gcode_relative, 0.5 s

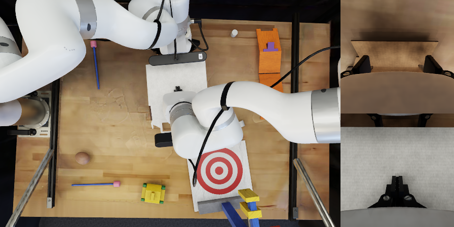R 74 -5 122, 50 7 -86, 11 -99 -2, 0. L 214 4 28, -28 -4 -96, 11 -99 1, 88. Camera -20 20 860, 3 0 -100, 2 -100 0

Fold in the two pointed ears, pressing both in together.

T2 G91 G1 X-21.9 Y-1.4 Z-0.4 A-0.1 B0.0 C-0.1 S88.8
